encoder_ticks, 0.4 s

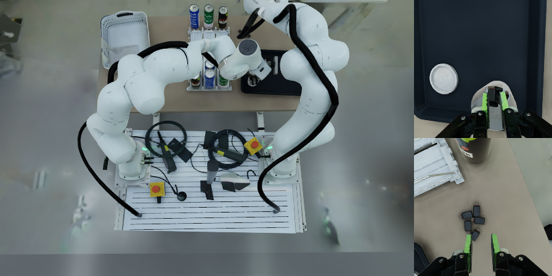R joints 14 25 -3 -96 12 127 -60, 677 -243 78, 8 17 -98, 91 -42 0, 28. L joints -50 29 -13 -96 10 142 24, 359 -257 66, 16 -28 -95, -99 1 -17, 20. Camera -242 6 1151, 24 0 -97, -1 -100 0
2203,2329,2009,961,2189,3488,1365,28,1474,2375,1902,961,2163,3667,2321,20

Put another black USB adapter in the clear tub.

2203,2329,2009,961,2189,3488,1365,28,1486,2306,1893,927,2142,3633,2332,20
